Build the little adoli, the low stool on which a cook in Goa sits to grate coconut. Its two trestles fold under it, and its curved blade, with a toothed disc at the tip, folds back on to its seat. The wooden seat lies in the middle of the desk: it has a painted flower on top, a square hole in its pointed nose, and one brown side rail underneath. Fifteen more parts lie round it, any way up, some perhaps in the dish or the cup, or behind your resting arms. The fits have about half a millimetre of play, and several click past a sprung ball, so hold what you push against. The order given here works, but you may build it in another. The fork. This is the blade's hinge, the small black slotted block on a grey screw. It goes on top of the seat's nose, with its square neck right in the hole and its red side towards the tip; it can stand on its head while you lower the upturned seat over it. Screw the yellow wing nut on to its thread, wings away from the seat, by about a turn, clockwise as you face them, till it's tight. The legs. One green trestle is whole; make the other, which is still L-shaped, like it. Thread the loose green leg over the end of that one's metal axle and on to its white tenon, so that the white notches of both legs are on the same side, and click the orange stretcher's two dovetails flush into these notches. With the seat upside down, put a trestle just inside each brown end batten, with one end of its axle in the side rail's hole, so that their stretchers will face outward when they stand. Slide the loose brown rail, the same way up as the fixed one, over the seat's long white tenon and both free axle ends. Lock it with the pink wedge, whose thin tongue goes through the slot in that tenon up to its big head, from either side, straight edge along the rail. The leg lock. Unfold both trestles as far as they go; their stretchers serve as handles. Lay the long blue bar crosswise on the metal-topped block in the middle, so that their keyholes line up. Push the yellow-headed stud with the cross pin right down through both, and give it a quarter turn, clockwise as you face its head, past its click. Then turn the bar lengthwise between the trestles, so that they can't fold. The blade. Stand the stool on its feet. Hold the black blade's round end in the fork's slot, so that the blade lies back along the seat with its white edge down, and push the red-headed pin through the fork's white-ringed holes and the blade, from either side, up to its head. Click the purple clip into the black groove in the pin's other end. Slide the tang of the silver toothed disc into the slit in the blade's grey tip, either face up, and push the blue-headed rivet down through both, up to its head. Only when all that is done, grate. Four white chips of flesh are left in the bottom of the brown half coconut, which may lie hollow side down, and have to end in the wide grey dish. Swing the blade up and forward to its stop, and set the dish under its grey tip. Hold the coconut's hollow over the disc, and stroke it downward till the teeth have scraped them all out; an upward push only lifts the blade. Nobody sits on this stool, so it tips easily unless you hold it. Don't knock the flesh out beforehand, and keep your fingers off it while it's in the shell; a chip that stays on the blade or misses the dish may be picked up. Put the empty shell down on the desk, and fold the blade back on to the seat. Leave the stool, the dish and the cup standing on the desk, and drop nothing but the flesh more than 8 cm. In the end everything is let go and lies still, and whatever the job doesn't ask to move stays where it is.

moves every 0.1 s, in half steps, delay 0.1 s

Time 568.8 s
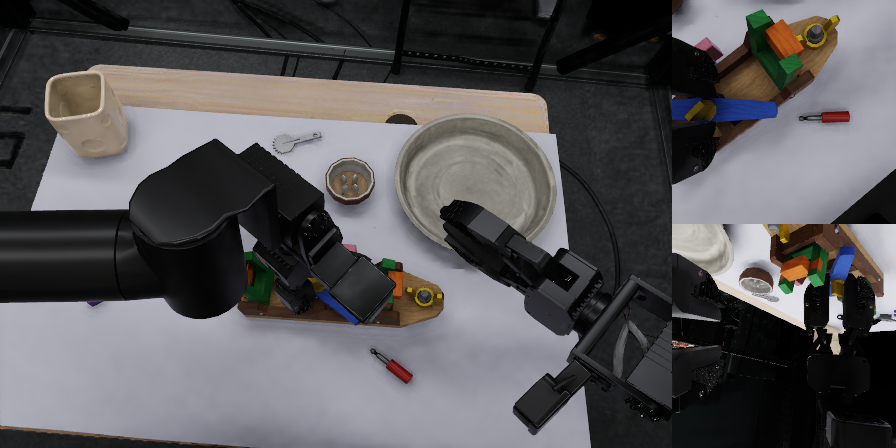C566 R533638314429524567474404506026e635582220 L497670302514599498436507424024e411597276

L502502496494462500500
L502500496494462500500
L502500496494464500500
L502502496494464500500
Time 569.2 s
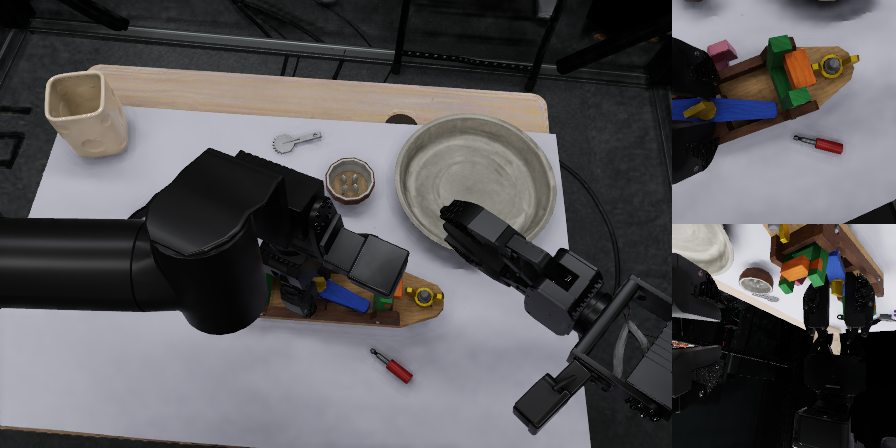C566 R533638314429524567474404506026e635582220 L497670302514599498459504409024e415601277

L502502496494462500500
L502502496494462500500
L502502496494464500500
L502502496496480500500
